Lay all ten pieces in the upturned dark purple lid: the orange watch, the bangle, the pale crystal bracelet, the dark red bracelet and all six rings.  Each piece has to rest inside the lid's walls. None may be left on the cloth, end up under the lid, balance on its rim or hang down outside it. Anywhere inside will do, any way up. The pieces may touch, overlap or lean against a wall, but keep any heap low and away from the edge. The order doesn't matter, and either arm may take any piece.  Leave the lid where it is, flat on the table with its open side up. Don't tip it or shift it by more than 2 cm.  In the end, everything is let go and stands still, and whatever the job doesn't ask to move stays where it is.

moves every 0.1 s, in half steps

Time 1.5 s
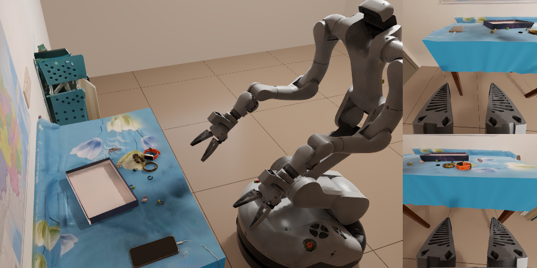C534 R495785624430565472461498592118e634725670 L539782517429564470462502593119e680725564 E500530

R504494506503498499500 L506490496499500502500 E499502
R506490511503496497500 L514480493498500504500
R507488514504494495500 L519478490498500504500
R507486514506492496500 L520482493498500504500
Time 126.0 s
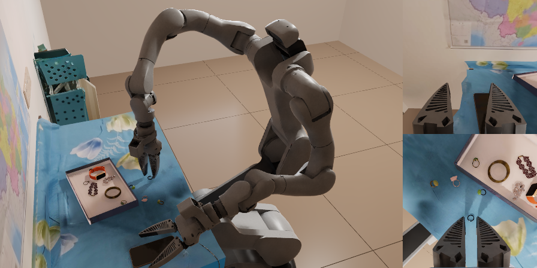C534 R449762558500600500410500543034e469630617 L456742445413538469467500594119e608723503 E500530

R499510502
R500512500
R502514501
R502510501
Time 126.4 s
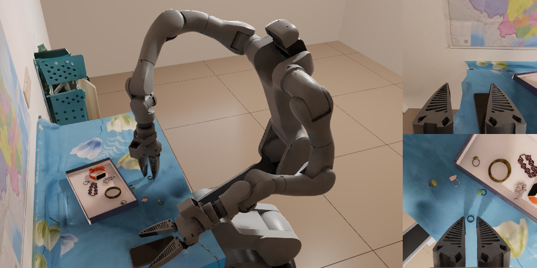C534 R449764558500600500410500543034e469631617 L456742445413538469467500594119e608723503 E500530

R499510502
R499510502e496514505
R502508501
R504504501
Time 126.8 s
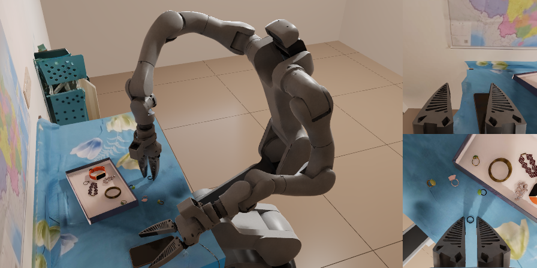C534 R449765558500600500410500543034e468632617 L456742445413538469467500594119e608723503 E500530

hold
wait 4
R502502501500500500495
R502502501500500500495
R502502501500500500495
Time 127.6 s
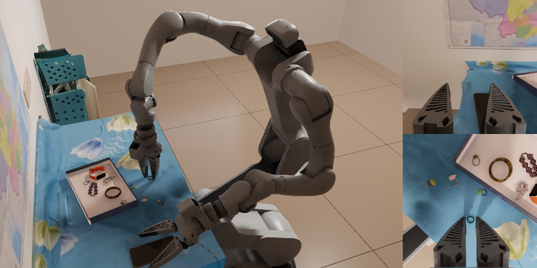C534 R449765558500600500409500542030e468633617 L456742445413538469467500594119e608723503 E500530

R499502502500500500493
R499502502500500500495
R499502502500500500493
R499500502500500500493
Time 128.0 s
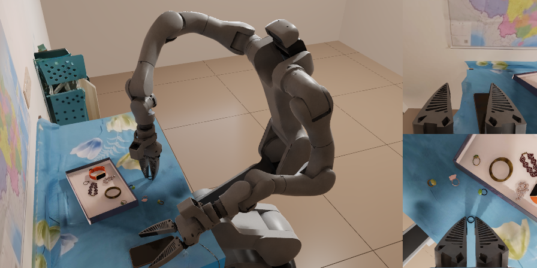C534 R449765558500600500409500543023e468633617 L456742445413538469467500594119e608723503 E500530

R499500502500500500493
R500500500500500500493
R500500500500500500495
R500500500500500500495
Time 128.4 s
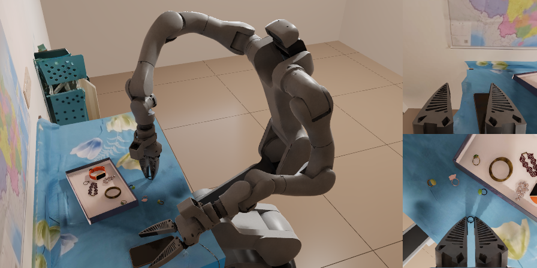C534 R449765558500600500409500543020e468633617 L456742445413538469467500594119e608723503 E500530

R500480500500500500507
R500460500
R487434489
R479422476
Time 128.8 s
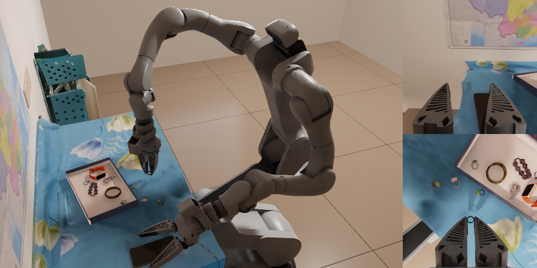C534 R449759558500600501409500542020e469629618 L456742445413538469467500594119e608723503 E500530

R481446481
R492478491
R499494496
R501494496
R501494496
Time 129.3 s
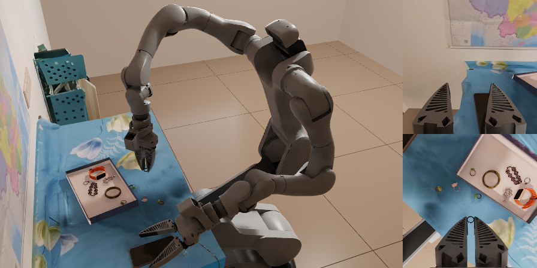C534 R446753556500600501409500543020e470627616 L456742445413538469467500594119e608723503 E500530

R501496496
R503498497
hold
hold
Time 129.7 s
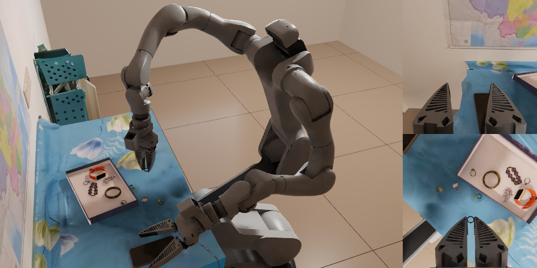C534 R446753556500600500410500543020e470626616 L456742445413538469467500594119e608723503 E500530

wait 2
R491500490
R482500483497498503500
R477504482
R479506480497498503500
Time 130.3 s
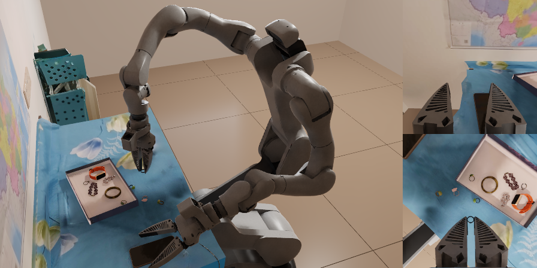C534 R443752552498600499409499542020e470627614 L456742445413538469467500594119e608723503 E500530

R479506480499498504500
R479506480499498504500
R486504487
R487506487499498502500
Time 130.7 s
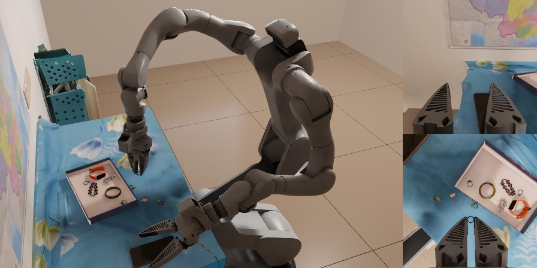C534 R439752549496600497409498541020e470629612 L456742445413538469467500594119e608723503 E500530

R482506483497496503500
R479506482
R477504480497498503500
R479504480498498506500
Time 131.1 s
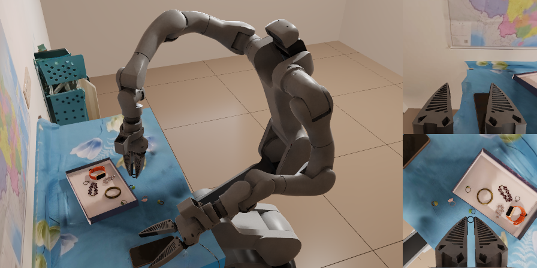C534 R436752545494600496408496539020e470630610 L456742445413538469467500594119e608723503 E500530

R480506478
R476506477497498503500
R482506483497496503500
R482506483
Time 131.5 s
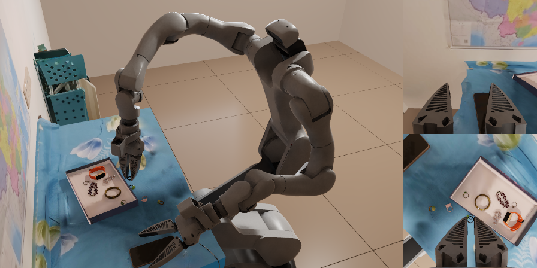C534 R432752541492599494408495538020e470631608 L456742445413538469467500594119e608723503 E500530

R479506480497498503500
R477506480498498506500
R478506478498496506500
R479506476
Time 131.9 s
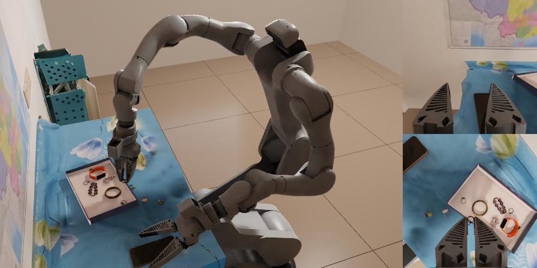C534 R427752537489599492407492537020e470633605 L456742445413538469467500594119e608723503 E500530

R480506478497498503500
R479506480497498503500
R480506483
R481508481497498503500
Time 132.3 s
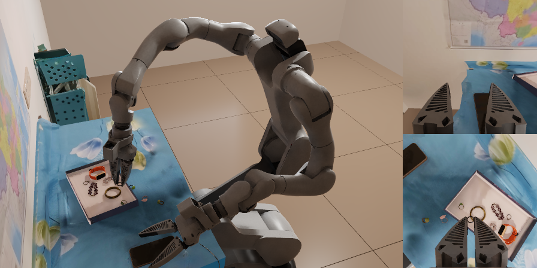C534 R423752533487599490407492536020e471635602 L456742445413538469467500594119e608723503 E500530

R480512483496496505500
R479514482496496505500
R479514482498496506500
R477514482498496506500
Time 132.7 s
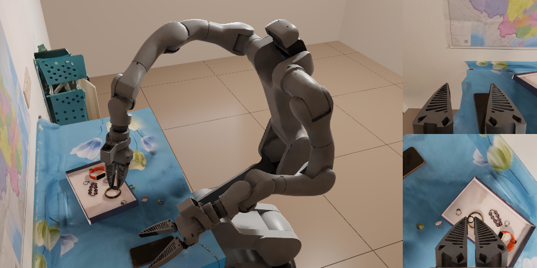C534 R419753528484598487406489533020e471638600 L456742445413538469467500594119e608723503 E500530

R479514480496496505500
R479514482496498505500
R484512490
R487520494
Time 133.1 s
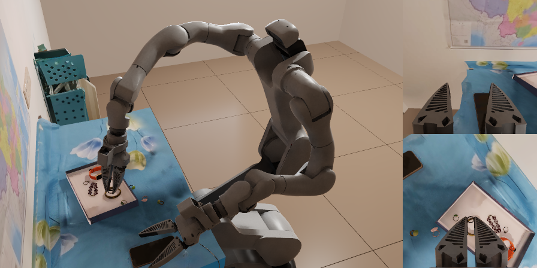C534 R416754525481597485406487533020e471640599 L456742445413538469467500594119e608723503 E500530

R488528492
R489534490
R489534490
R490534492
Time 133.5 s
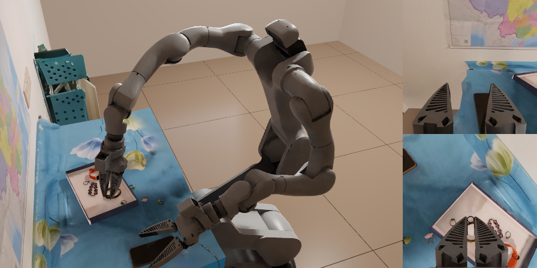C534 R413759523481597485406487533020e473646595 L456742445413538469467500594119e608723503 E500530

R493524496
R498518499
R499516502
R499512504502498501514
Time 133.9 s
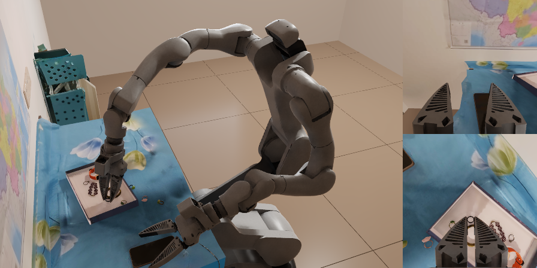C534 R413762522481597485406487533022e474649593 L456742445413538469467500594119e608723503 E500530

R496508505502498501513
R497506503500500500509e498512506
R497506503e498512506
R499510510
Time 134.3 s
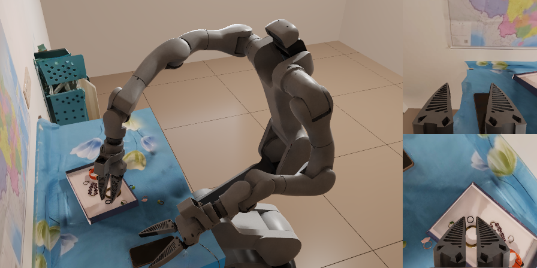C534 R412762522481597485406487532031e473649593 L456742445413538469467500594119e608723503 E500530

R499508508
R513474513
R522440522
R517440525501510498510
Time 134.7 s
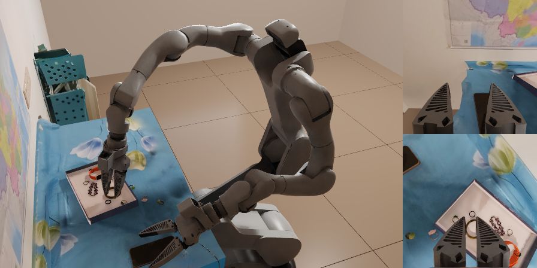C534 R416757525482597485407488533033e472644597 L456742445413538469467500594119e608723503 E500530

R511462523501522496510
R511482517502520494507
R509486518503522492500
R513488517503528492500
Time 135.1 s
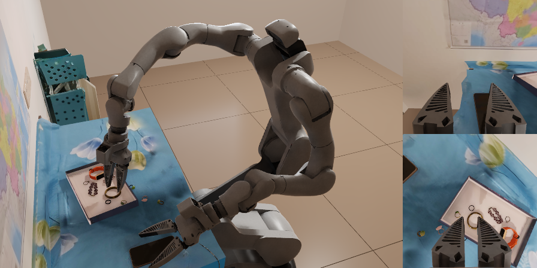C534 R418753529484598489412491546040e471642598 L456742445413538469467500594119e608723503 E500530

R514496513503522492500
R516498516503520492500
R519498519503524492500
R519498519503524492500
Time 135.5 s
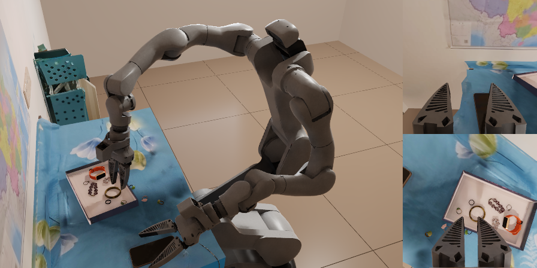C534 R423753532488599493422495562040e472644597 L456742445413538469467500594119e608723503 E500530

R516498520503522492500
R516498520503520492500
R514500522504518495500
R511502518504516495500
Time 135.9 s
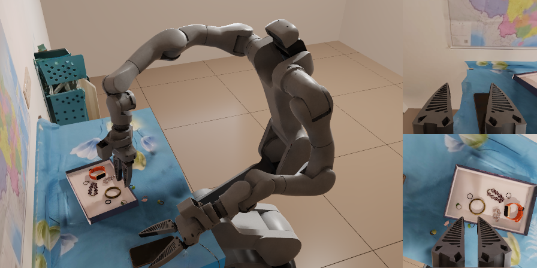C534 R427753536493600497431497572040e471644599 L456742445413538469467500594119e608723503 E500530

R503500510501508498500
R505500510501508498500e497490509
R509498511501510496500
R503492510501510498500
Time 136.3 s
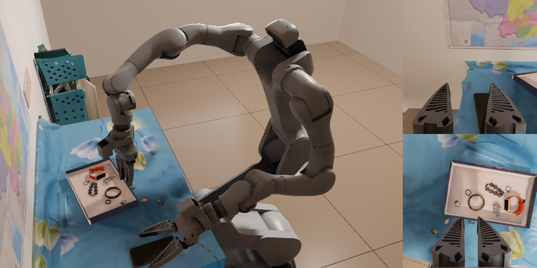C534 R429753538495600498436498576040e471644600 L456742445413538469467500594119e608723503 E500530

R504494508501510498500
R503496510501510498500
R502496507501508498500
R502496507500506500500
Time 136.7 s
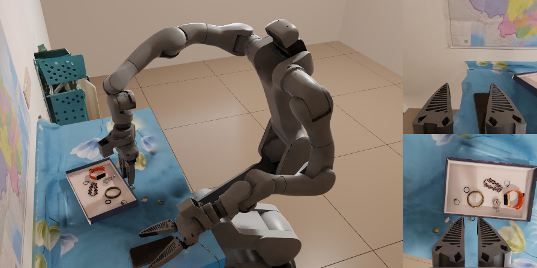C534 R431753539497600499441499581040e470643602 L456742445413538469467500594119e608723503 E500530

R502496507500506500500e494510517
R502496507501508498500e494516517
R505504510499508496500
R508502507501508498500
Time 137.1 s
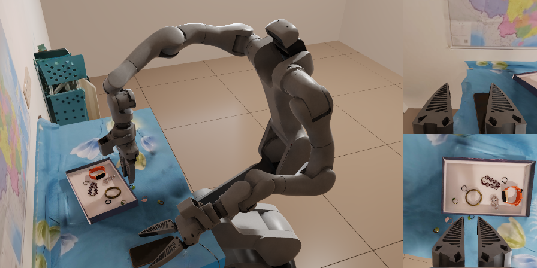C534 R431753541498600499445499583040e470644604 L456742445413538469467500594119e608723503 E500530

R506500506501508498500
R502496507501506498500
R502496507501506498500
R502496507500508500500
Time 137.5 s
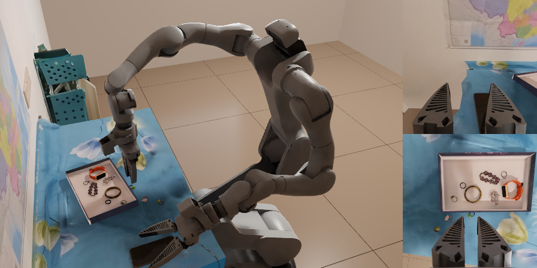C534 R433753542500600500450500586040e469644606 L456742445413538469467500594119e608723503 E500530

R501496504e496510518
hold
R499504504
hold
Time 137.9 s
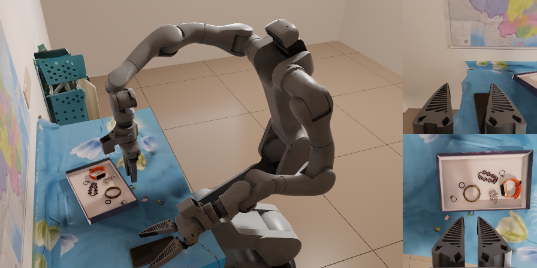C534 R434753543500600500451500587040e469645608 L456742445413538469467500594119e608723503 E500530

hold
hold
hold
hold
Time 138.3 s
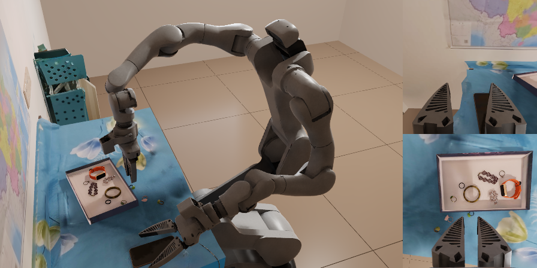C534 R433753543500600500451500587040e469645608 L456742445413538469467500594119e608723503 E500530

R500510500
R500518500
R501522498
R501520498
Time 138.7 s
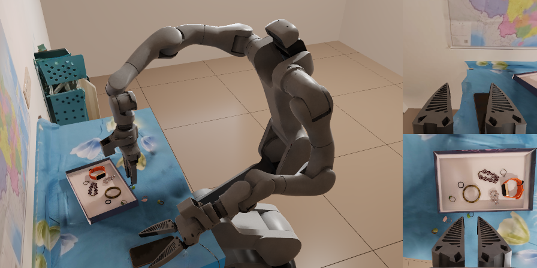C534 R433756543500600500451500587040e469647608 L456742445413538469467500594119e608723503 E500530

R501520498
R501518498
R501512498
R499510497
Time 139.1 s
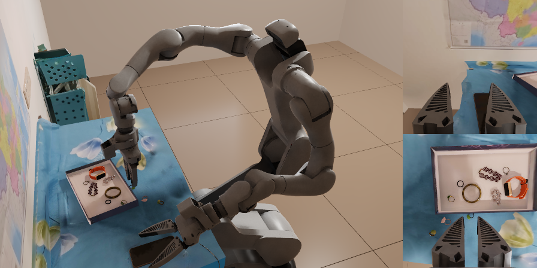C534 R433759543500600500451500587040e469649608 L456742445413538469467500594119e608723503 E500530

R499512497
R501512498
R501510498
R499510497e501520496
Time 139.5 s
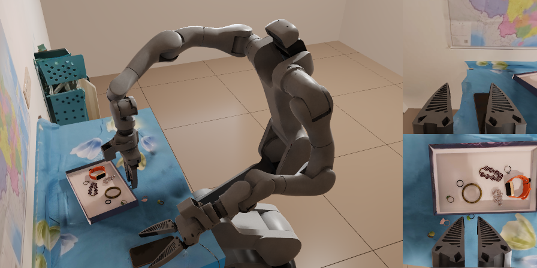C534 R433761542500600500451500587040e469650607 L456742445413538469467500594119e608723503 E500530

R501512498e501520496
R503514505
R501512503
R500508500
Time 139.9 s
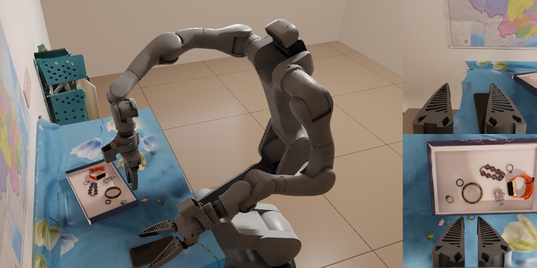C534 R434763543500600500451500587040e469653607 L456742445413538469467500594119e608723503 E500530

R498508499
R498508499
R500510500
R501508498
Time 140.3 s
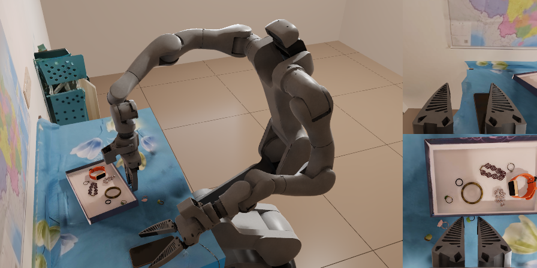C534 R433764543500600500451500587040e469653607 L456742445413538469467500594119e608723503 E500530

R501508498
R500506500
R498504499
Re501510496
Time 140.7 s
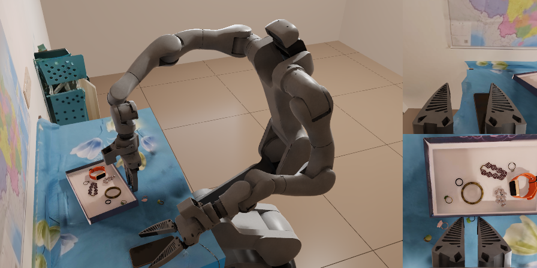C534 R433765543500600500451500587040e469654607 L456742445413538469467500594119e608723503 E500530

hold
R501504503
R501502504
R501502504
R501502504
R501502504
R501502504501500498495
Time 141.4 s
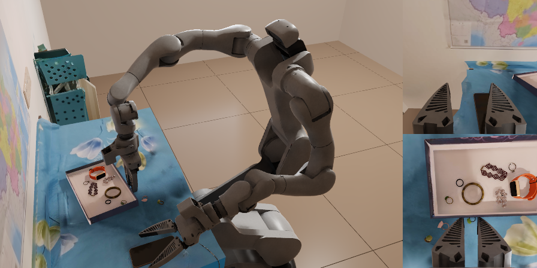C534 R433765542500600499451500587040e469655607 L456742445413538469467500594119e608723503 E500530

R501502504501500498495
R501502503501500498493
R504502499500500500493
R505502497500500500493
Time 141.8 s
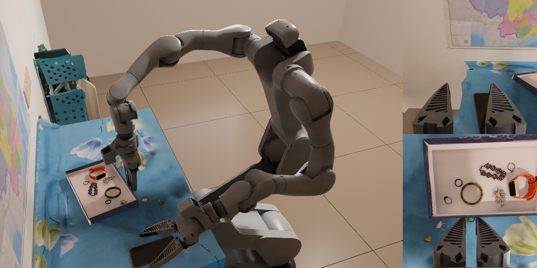C534 R433765543500600500451500587030e469655607 L456742445413538469467500594119e608723503 E500530

R503502499501500498493
R502500501501500498493
R502500501500500500493
R502500501500500500493
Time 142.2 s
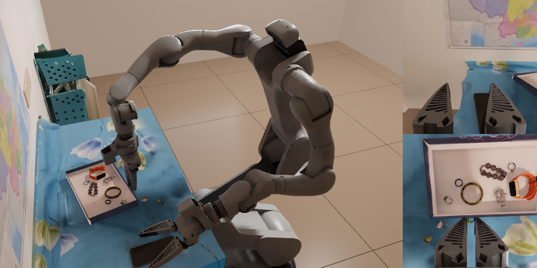C534 R433765543500600500452500587023e469655607 L456742445413538469467500594119e608723503 E500530

R502500501500500500495
R502500501501500498495
R502480501501500498506
R502460501
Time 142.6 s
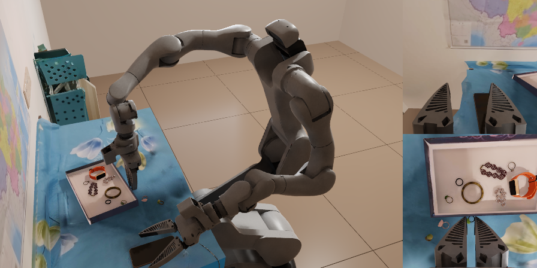C534 R434763543501600500452500588022e469654607 L456742445413538469467500594119e608723503 E500530

R496436501
R494422500
R494446500
R494476500
